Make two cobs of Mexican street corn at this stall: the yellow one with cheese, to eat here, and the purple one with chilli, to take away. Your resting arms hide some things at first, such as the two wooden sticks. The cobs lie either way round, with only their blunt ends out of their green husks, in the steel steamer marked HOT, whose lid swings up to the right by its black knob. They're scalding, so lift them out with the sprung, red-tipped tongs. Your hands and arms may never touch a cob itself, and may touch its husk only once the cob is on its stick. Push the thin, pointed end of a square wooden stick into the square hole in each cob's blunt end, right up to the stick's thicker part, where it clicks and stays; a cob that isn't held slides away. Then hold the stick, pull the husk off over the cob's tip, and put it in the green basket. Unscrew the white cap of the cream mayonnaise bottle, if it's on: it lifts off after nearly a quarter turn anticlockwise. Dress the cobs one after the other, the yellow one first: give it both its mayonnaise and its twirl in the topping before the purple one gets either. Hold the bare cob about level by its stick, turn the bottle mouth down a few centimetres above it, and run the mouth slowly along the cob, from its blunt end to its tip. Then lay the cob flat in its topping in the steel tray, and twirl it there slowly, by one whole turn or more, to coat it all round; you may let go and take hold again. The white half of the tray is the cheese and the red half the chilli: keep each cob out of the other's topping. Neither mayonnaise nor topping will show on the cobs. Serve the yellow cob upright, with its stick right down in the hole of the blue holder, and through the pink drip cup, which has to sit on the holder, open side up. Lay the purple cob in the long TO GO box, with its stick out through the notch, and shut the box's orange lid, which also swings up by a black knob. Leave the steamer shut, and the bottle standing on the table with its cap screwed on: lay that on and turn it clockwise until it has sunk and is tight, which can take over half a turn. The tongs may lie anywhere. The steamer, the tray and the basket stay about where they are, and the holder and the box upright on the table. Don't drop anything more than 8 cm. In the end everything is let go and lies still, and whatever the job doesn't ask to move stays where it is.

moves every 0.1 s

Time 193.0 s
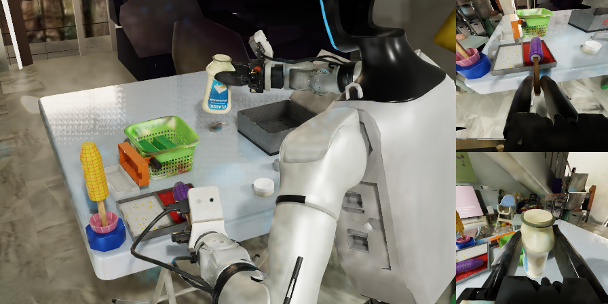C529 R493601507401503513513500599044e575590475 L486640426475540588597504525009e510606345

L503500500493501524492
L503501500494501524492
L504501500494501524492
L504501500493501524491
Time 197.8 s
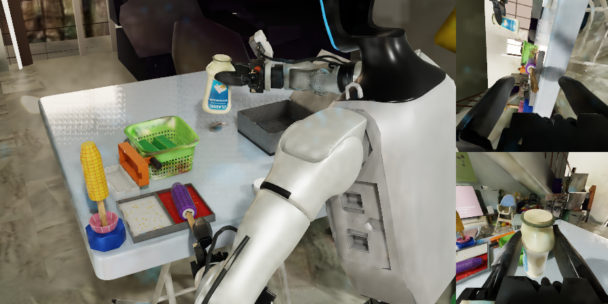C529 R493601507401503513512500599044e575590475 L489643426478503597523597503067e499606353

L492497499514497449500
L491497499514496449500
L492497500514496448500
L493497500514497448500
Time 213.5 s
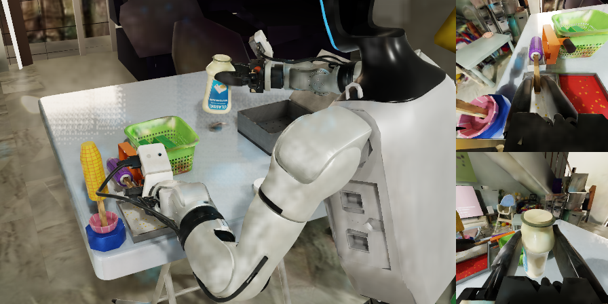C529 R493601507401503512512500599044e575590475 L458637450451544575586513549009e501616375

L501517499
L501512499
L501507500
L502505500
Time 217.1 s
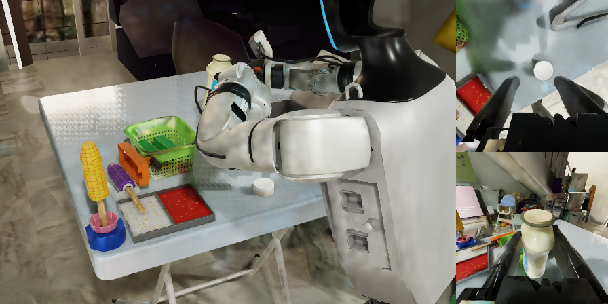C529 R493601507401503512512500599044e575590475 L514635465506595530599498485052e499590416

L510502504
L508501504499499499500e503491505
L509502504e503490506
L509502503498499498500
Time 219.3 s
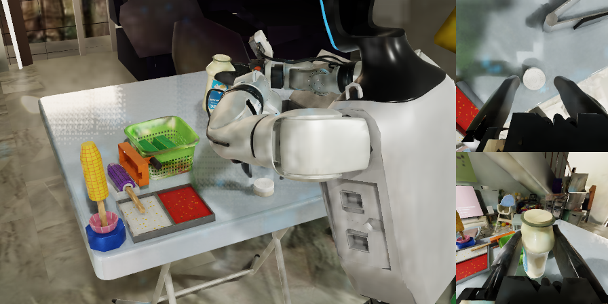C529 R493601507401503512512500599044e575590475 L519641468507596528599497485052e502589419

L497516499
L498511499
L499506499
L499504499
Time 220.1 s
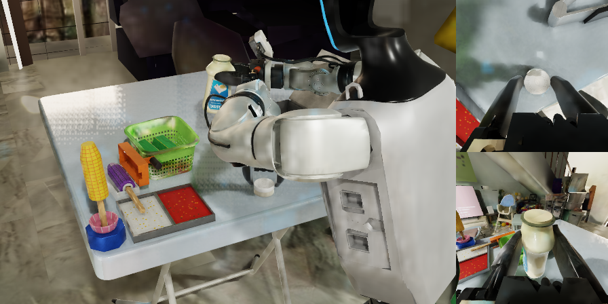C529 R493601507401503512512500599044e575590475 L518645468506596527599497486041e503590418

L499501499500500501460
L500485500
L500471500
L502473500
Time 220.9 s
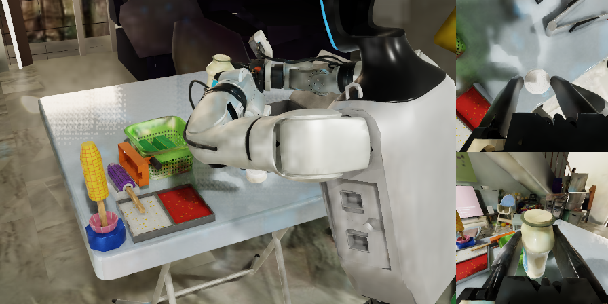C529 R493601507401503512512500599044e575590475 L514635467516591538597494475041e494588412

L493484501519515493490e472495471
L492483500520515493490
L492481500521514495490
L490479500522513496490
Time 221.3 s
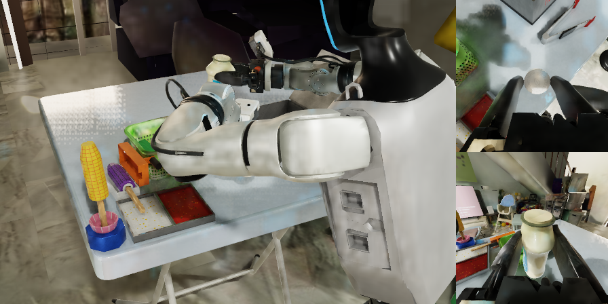C529 R493601507401503512512500599044e575590475 L509631466529580553591494459041e485587401

L490477500523512498490
L487475500523511500490
R501504488507501498490 L486473499523510504490
R501508476515501496490 L485471498524509506490
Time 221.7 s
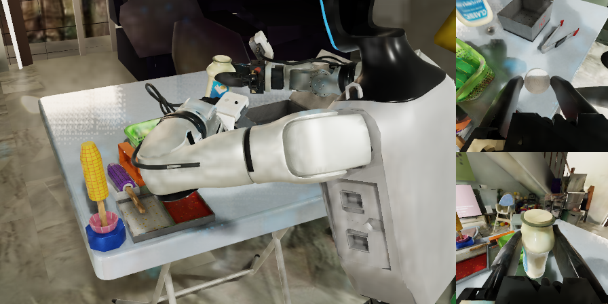C529 R493602505401504514514496599044e576590474 L504624465536565567585506448041e480587391

R500510465522500495490 L485471497523508509490
R497508462523499496490 L484469497523507511490
R497509464524499496490 L485468497522507513490
R497510466523499495490 L484469496521506515490
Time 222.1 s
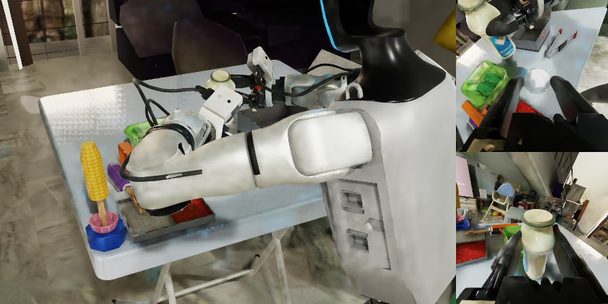C529 R493605495401506515513473595044e580590474 L499617463535554576580526445041e479586382

R498511469524500495490 L484469496519506516490
R498513471523501494490 L484469495518506517490
R497514473524501494490 L484469494517506517490
R496513476522501494490 L485471493516506517490
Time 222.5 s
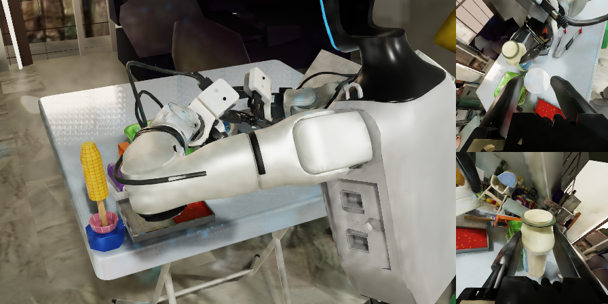C529 R492609484402508518510445583044e580590474 L494608460531544584566554448041e479583376

R496508483516500497490 L490478496512504512490
R496507485515500497490 L494487498507502506490
R496507487515500497490 L496493500503500502490
R496506486515500497490 L494495500
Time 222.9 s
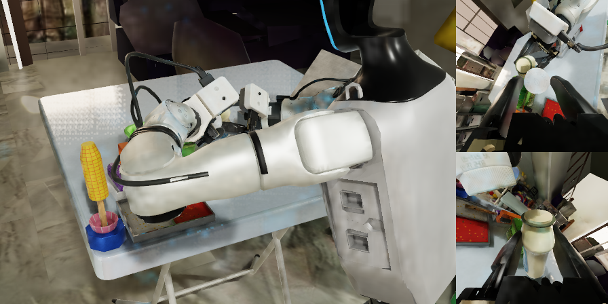C529 R490612479402509519508431572044e578591474 L493605459532540586560562449041e479582374

R497505491510501498490 L494495500
R497504493509501499490 L494495501
R497503493509500499490 L496496501
R496503492510500499490 L498498500
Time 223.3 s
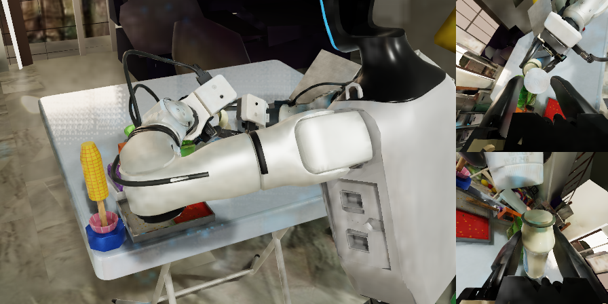C529 R490613477402509520506425566044e577592474 L492604459531540587560563450041e479582374

R496503491510500499490
R496503491510500499490
R498502494508500500490
R499500496505500500490
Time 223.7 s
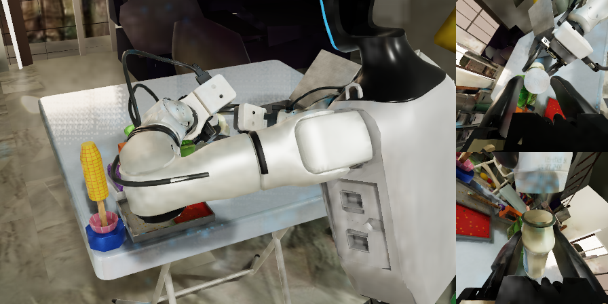C529 R489615475403510521505419558044e575593474 L491604459530539587560563450041e479582374

R499499498503500501490
R499498498
R499498498
R499498499
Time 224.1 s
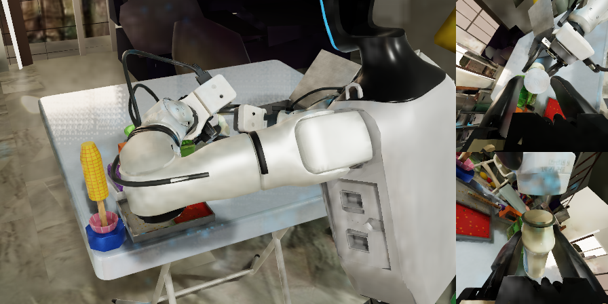C529 R489615475403509521505418557044e575593474 L491604459531539587560563450041e479582374

hold
hold
hold
hold
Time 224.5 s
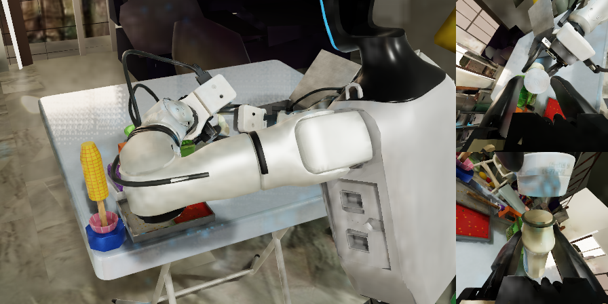C529 R488615474403508521505418556044e574593474 L491604459531539587560563450041e479582374

L500503505500501499490
L500506509499502499490
L499508510
L499508508498502500490
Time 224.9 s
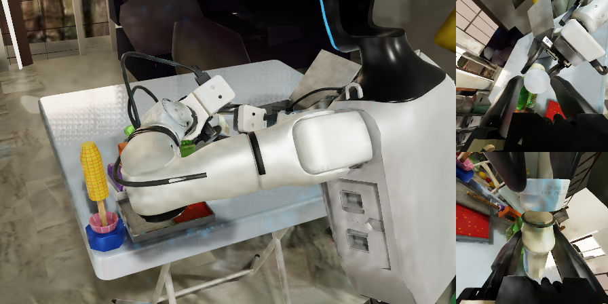C529 R488614474403508521505418556044e574593474 L492605462533539586560561449041e479583377

L499505505
L500504506
L500504507
L502505507
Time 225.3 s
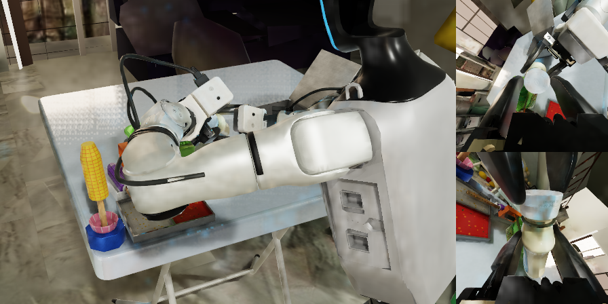C529 R489615475403508522505417556044e574593474 L491607464533540585560561448041e479584379

L502504506
L502503505
R500499498 L502502504
R499498497 L502502502
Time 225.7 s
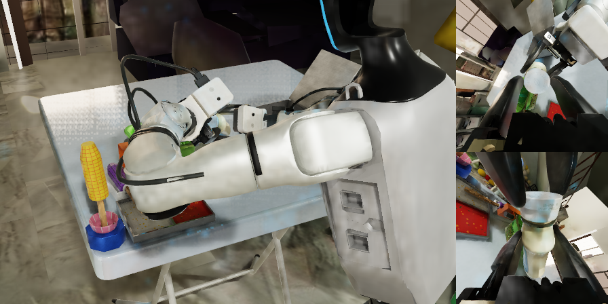C529 R489615476403509523505417556044e574593474 L491607465533540585560561448041e479585380

R499498496 L502501502
R499498496 L502502502
R499498496 L502501501
R499498496 L502501501
R499499496 L502502501
R499499496 L502501501
R499498496 L502501501500505507490
R499499496 L502501501501510513490
R499499496 L502501500502513518490
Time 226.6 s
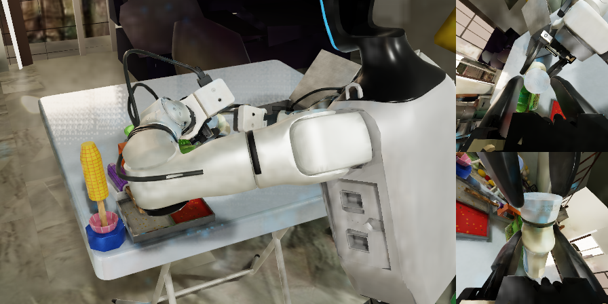C529 R489615475403509522506417556044e575593474 L491607465535542583550567445041e479584381

R499499497 L501501499503514519490
R499499497 L501501499503514520490
L501501500503514520490
L501501500503514520490
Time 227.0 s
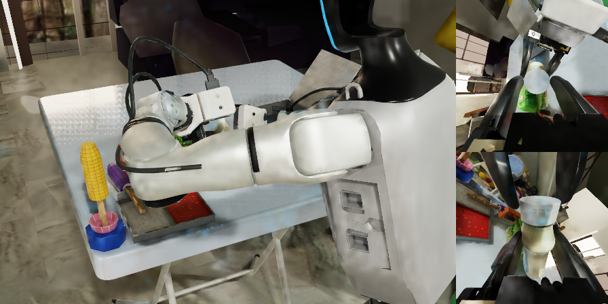C529 R488614474403508521506418556044e574593474 L491607464538548579524578441041e478583383

L501501501503514520490
L501501500503514520490
L501501500503513520490
L501500500503513520490
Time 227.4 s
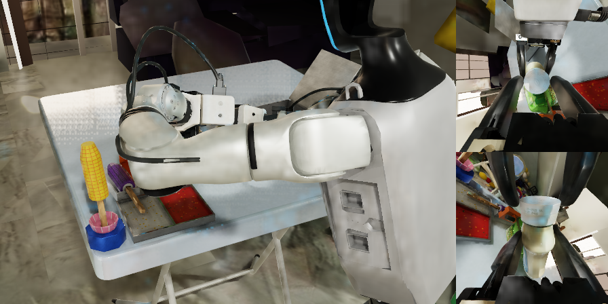C529 R488614474403508521505418556044e574593474 L491608464538555574494582443041e478581386

L501500501503514520490
R501501502 L500500501503514519490
L500500501503514519490
L500500501503513519490
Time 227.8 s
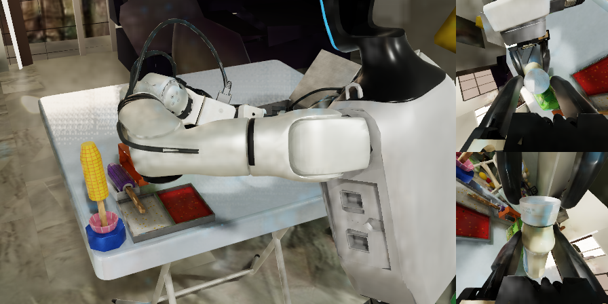C529 R488614474403508521505418556044e574593474 L491608464537561570469579448041e479578389

L501500501503513520490
L500500501503513520490
L500500502503514520490
L501500502503514519490
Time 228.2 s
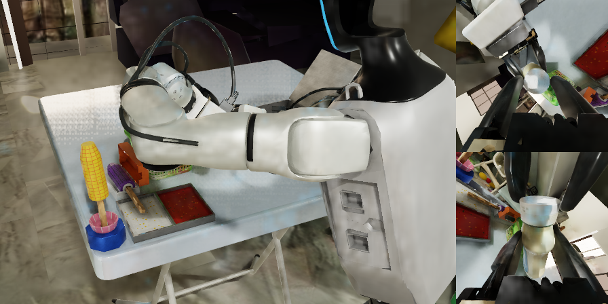C529 R488614474403508521505418556044e574593474 L491608464532568566440569459041e479575392

L501500501503514519490
L500500501503513520490
L500500501503514520490
L501501502503514520490
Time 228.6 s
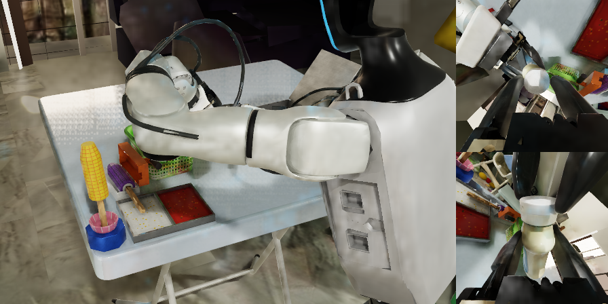C529 R488614474403508521506418556044e574593474 L491608464527572564422556471041e479573393

L501501502503514520490
L501500502503514521490
L501500502503514520490
L501500502503514520490
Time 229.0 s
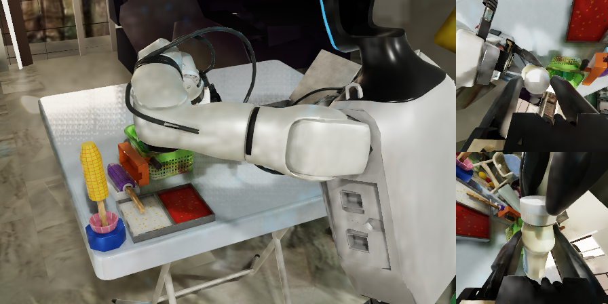C529 R489614475403508521506417556044e574593474 L491609464519576563407534488041e480570394

L501500502503514520490
L501500502503514521490
L501500502503514521490
L500500500500500500490
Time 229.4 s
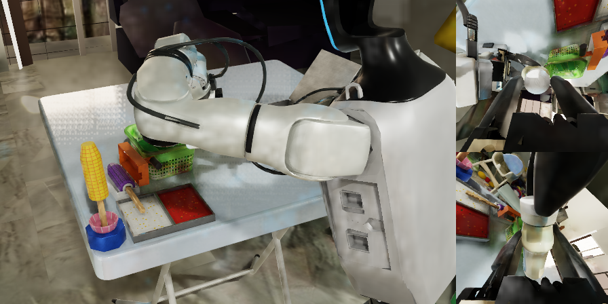C529 R489614475403508522506417556043e575593474 L490609464512577563401513503041e480569395

L500500500500500500490
hold
R500498500 L500498501
L500498502
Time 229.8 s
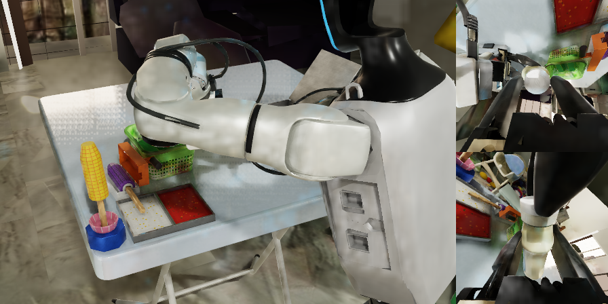C529 R489615474403508521505418556042e575593474 L490609464512577562401515502041e480569395

L500498502
L500498502501503504490
L500499502502505508490
L499500502502507511490
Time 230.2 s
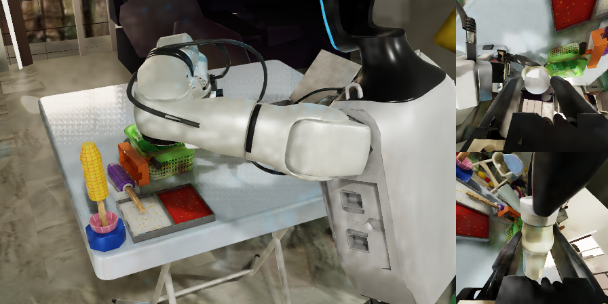C529 R489614475403507522506417556042e575593474 L490609464511577563401510505041e480568395

L499500501502508512490
L500500500500500500490
L500500500500500500490
hold
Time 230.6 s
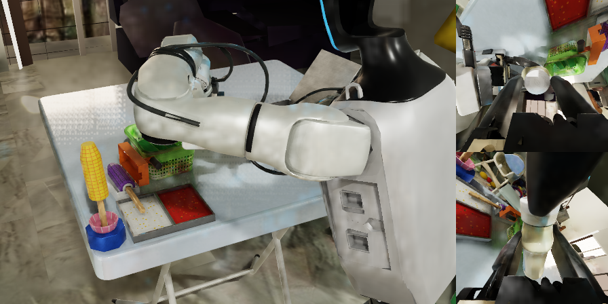C529 R489615474403509521505418557042e575593474 L490609464510578562401505509041e480568394

R499498501 L500498502
L500498502
L500498502501500500514
L500498502501500500512
L500498502501500500510
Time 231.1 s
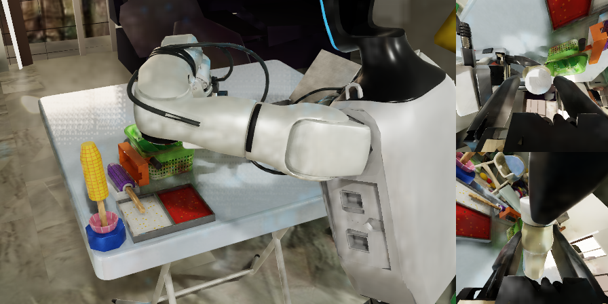C529 R488614474402508520505418557042e574593474 L491609464510577563401506509051e480568394

R501500502
R501501502
R501501502
R501501502 L500500500499495493500
R501501502 L500500500499491486500
